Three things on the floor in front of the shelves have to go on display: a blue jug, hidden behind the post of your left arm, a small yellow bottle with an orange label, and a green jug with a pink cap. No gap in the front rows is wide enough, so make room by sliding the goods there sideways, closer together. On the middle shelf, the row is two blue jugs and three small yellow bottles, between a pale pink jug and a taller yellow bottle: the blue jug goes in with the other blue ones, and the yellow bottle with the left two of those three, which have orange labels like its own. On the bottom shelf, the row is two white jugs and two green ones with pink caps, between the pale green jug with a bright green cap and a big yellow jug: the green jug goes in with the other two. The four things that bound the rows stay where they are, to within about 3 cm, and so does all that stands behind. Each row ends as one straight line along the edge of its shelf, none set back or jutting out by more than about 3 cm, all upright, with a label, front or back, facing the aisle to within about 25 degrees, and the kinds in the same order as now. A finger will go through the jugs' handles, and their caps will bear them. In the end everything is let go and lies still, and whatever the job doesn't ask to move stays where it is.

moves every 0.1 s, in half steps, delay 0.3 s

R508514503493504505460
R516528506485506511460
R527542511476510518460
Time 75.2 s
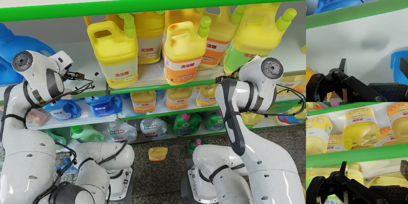C560 R592685384503587548400501503088e570640236 L405688392503589546400499507087e440635246

R531546513472512521460
R533552509472512523466
R531552509476510524476
R531552507477510526485
R531552507479512528495
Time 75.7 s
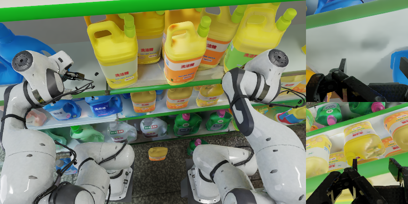C560 R598695385494595532401489513052e573631248 L405688392503589546400499507087e440635246

R529552507481512530500
R528552505485510533500
R524550502491512535500
R524550504495512536500
R517550508499512534500
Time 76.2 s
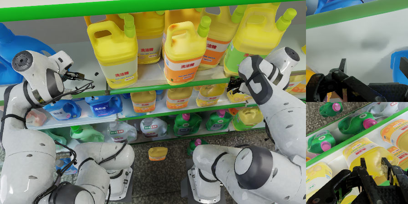C560 R606710386472595515409469528032e579620268 L405688392503589546400499507087e440635246

R513548513501514534500
R506542517507516533500
R504540517511516531500
R496534518515518530500
R492532519517520528500
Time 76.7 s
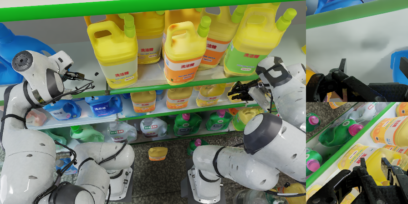C560 R610722387448584516426446539032e586616284 L405688392503589546400499507087e440635246

R488524523520520526500
R486520523520520524500
R482514522522522522500
R478512522522522520500
R476506518524524518500
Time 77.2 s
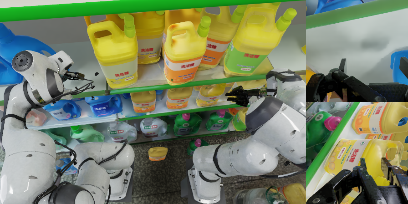C560 R609730391432564537451423541032e590616295 L405688392503589546400499507087e440635246

R476502518525524516500
R475496514525526514500
R473492511523526514500
R473488509521524512500
R479492506517518508500
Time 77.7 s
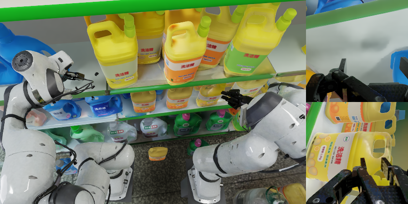C560 R603732396433540562474409531032e591616298 L405688392503589546400499507087e440635246

R483492506513514507500
R489492505510510505500
R486490503512514505500
R482486502513520507500
R484492500510514505500
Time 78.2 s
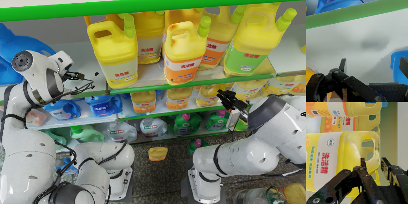C560 R597729398443521580489402518032e591616295 L405688392503589546400499507087e440635246

R494498499
R506498505
hold
R498504500
hold
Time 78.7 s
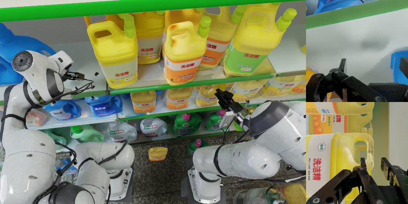C560 R595727399451513586494401512032e591617291 L405688392503589546400499507087e440635246

hold
hold
hold
hold
R490500517502504502500
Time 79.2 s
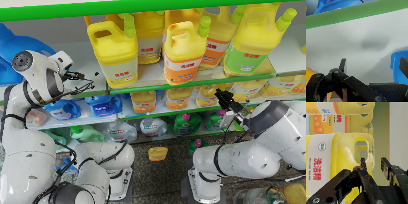C560 R594727399450513586494401512032e591616292 L405688392503589546400499507087e440635246

R483500533504508502500
R474506544506510503500
R478506540506508503500
R485504533504508502500
R492500519
R492500515502504500500
R494500516
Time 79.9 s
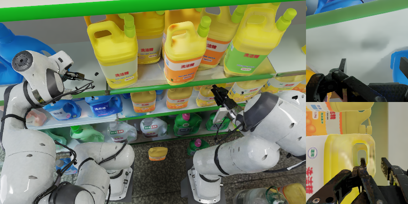C560 R590728407456509589497400508032e590616300 L405688392503589546400499507087e440635246

R490502517504502500500
R492502517502502500500
R495502510
R495502510502502502500
R497502512
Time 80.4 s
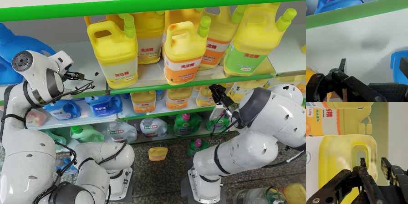C560 R588728411458507591498400507032e589617305 L405688392503589546400499507087e440635246

R495502510
R495500506500502500500
R500498502
R496500500500502500468
R496498502500500500468
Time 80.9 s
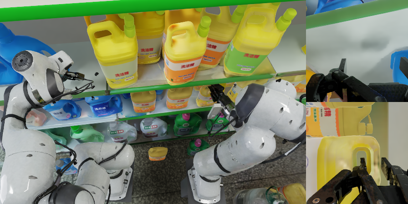C560 R587729414460505591499400505032e588617310 L405688392503589546400499507087e440635246

R498498502500500500471
R498500500500500500480
R498500500500500500483
R500500500500500500483
R500496500504502496483
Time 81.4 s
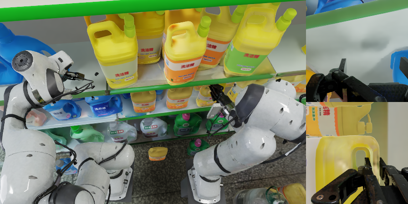C560 R587728414461505592499400505017e588617309 L405688392503589546400499507087e440635246

R500490500509506493490
R504482500513508491490
R510476503515508491490
R525474508513506495490
R539472514508504501490
R554474519508502501490
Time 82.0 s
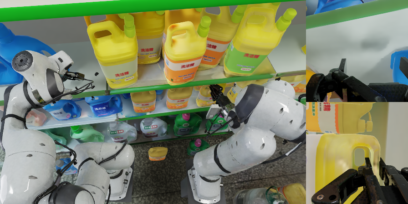C560 R588728414465503594493400500017e587617310 L405688392503589546400499507087e440635246

R556476521508502501490
R543480516508502503490
R531482513506502503490
R527478511506502503490
R533478511506502501490
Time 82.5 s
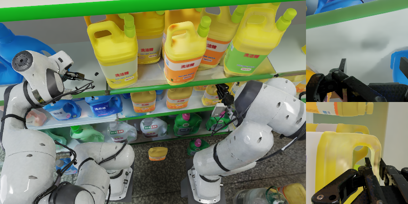C560 R598728417469502595491400499017e588618313 L405688392503589546400499507087e440635246

R525484510508500501490
R517488510508500501490
R511488507506500501490
R510494505
R508500503
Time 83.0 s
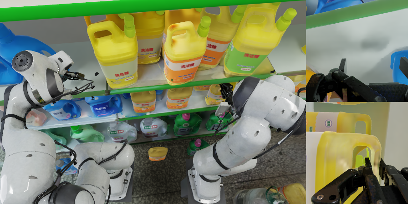C560 R604728418470501595492400499017e588619317 L405688392503589546400499507087e440635246

R506502503
R506504503
R506508503
R508506503500500500514
R508504501500500500508
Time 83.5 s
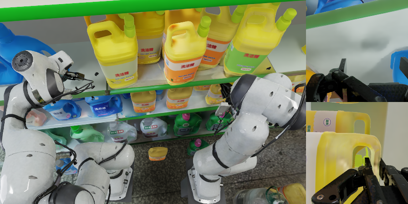C560 R605728419470499595492400497017e588620321 L405688392503589546400499507087e440635246

R508504501498502498508
hold
hold
hold
hold
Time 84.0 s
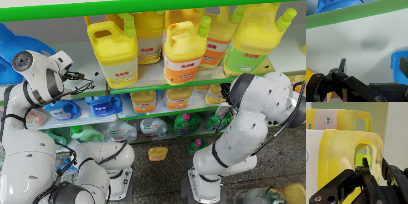C560 R605729419470499595492400497025e588620322 L405688392503589546400499507087e440635246

hold
R504494482493496505500
R509490465485492511500
R520488442477486510507
R524490434473484507507
R520508438468480501506
R517518447468476497500
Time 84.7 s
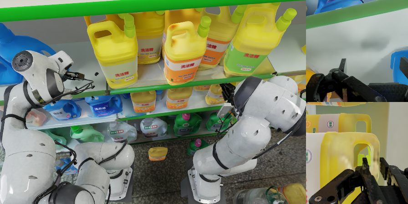C560 R606728415467505594496400504025e589619315 L405688392503589546400499507087e440635246

R514528459469476493500
R511534465469476489500
R507540471469476487500
R509536473469476487500
R510540475469478485500
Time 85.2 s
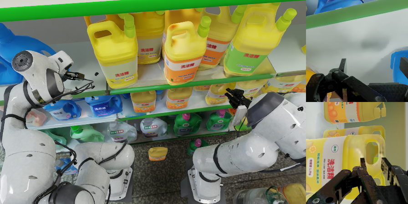C560 R611732401451531581491405530032e592617298 L405688392503589546400499507087e440635246

R506540475469478483500
R504538476471478483500
R506536475471478483500
R504536476472478481500
R502536476472478479500
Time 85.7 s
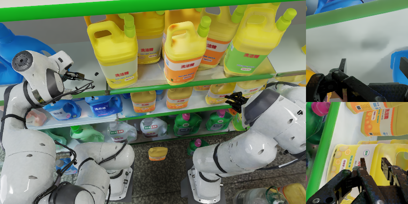C560 R612743394442558558470419550032e591617302 L405688392503589546400499507087e440635246

R501532474472478479500
R503530472472478479500
R501528470474478477500
R499528470476478478500
R495526467476478476500
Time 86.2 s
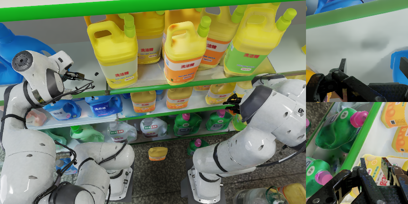C560 R613752387446579529445441559032e590617306 L405688392503589546400499507087e440635246

R495522465476478476500
R491518465478478474500
R492516463483478472500
R488512461485476472500
R484512460485476472500
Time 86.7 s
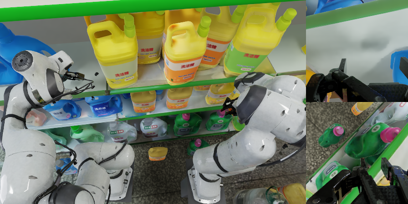C560 R611758379461592500423467555032e588617307 L405688392503589546400499507087e440635246

R482508462489476471500
R479506464491474469500
R475502465493474469500
R477498472495476469500
R476496480497476470500
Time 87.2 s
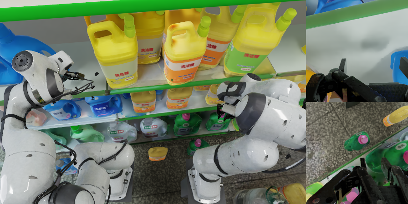C560 R607762369487597482407495537032e585616301 L405688392503589546400499507087e440635246

R474496481497474470500
R473494489499474470500
R472494495501474470500
R470494501501474470500
R470496503503474470500
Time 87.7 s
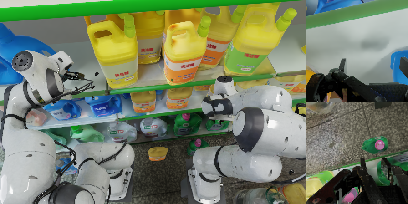C560 R599761363519596478403522513032e582615294 L405688392503589546400499507087e440635246

R469496511505474470500
R469498511507474471500
R468494519509474473500
R465488525511472473500
R467484531512472475500
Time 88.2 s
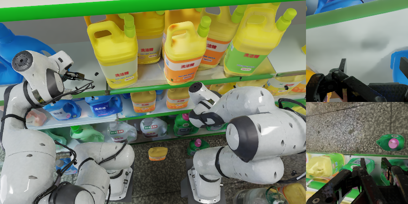C560 R591760364548587489412547490032e577615293 L405688392503589546400499507087e440635246

R465482533514472477500
R465480535514470477500
R464476537516470477500
R460476536518472480500
R462474537518472482500
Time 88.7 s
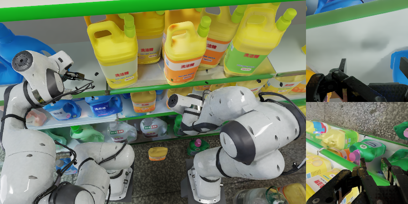C560 R582756371565574513430566474032e572615296 L405688392503589546400499507087e440635246

R462470537518470482500
R460468536520470482500
R460466536520470482500
R459466534520470482500
R459464532522470484500
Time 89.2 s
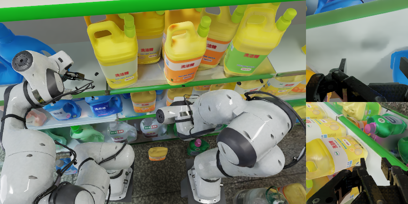C560 R571749380569558543451582469032e569615296 L405688392503589546400499507087e440635246

R457462532522470484500
R457460528522470484500
R455460528521470486500
R455460526521470486500
R457458524521470486500
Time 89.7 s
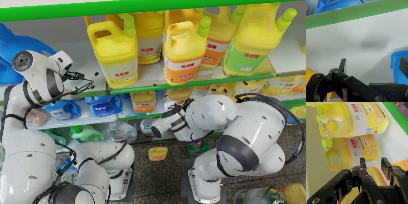C560 R560739389561537570474593474032e566616295 L405688392503589546400499507087e440635246

R460460520519472488500
R464466515517476490500
R481480508509486495500
R494494501
hold
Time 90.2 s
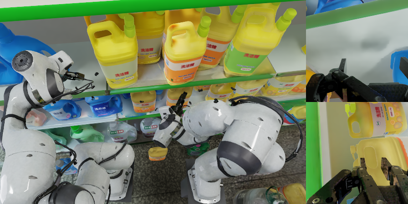C560 R549729395543516589491599487032e565616293 L405688391503589546400499507087e440635246

hold
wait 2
R506500521504498498500
R512500537506496497500
R517506548506496497500
R514506544504496496500
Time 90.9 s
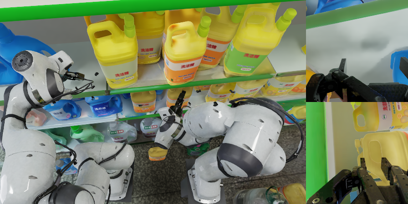C560 R547727396539512591494599489032e565616293 L405688391503589546400499507087e440635246

R511502535504496496500
R506502521
R504504518502498500500
R504502518504498500500
R508504519
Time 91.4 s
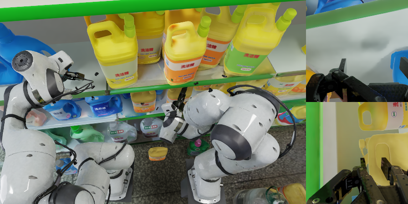C560 R551727405536507593497600494032e564616302 L405688391503589546400499507087e440635246

R506504517502498498500
R501500510
R503502510
R503504512502498500500
R503502512
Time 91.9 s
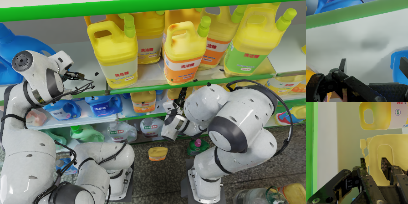C560 R552727409535505594498600496032e563617307 L405688391503589546400499507087e440635246

R503504506
R500502502
R500500502502500500468
R500502502502500500468
R500502502500500500470
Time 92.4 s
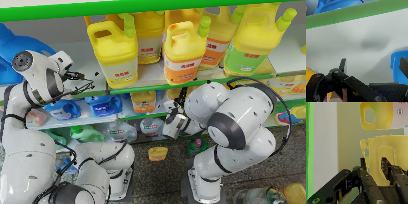C560 R553728411534504594498600496032e563617309 L405688391503589546400499507087e440635246

R500498502500500500480
R500496502500500500483
R500496502502500500483
R500496502502500500483
R500496502
